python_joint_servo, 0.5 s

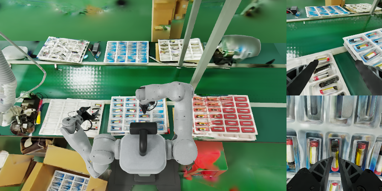R joints 25 -89 -53 -93 -94 -36 -25, 378 0 86, 0 1 -100, -100 -5 0, 15. L joints 105 -75 -140 -112 16 37 -83, 355 395 148, 73 -34 -59, -38 -92 6, 82. Camera -145 -16 1280, 48 2 -88, 1 -100 -2
right.servo_j([0.436, -1.551, -0.918, -1.616, -1.642, -0.631, -0.433])
right.gripper.move(0.015)
left.servo_j([1.828, -1.306, -2.443, -1.946, 0.273, 0.644, -1.442])
left.gripper.move(0.082)

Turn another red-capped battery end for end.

right.servo_j([0.443, -1.550, -0.916, -1.620, -1.640, -0.633, -0.436])
right.gripper.move(0.009)
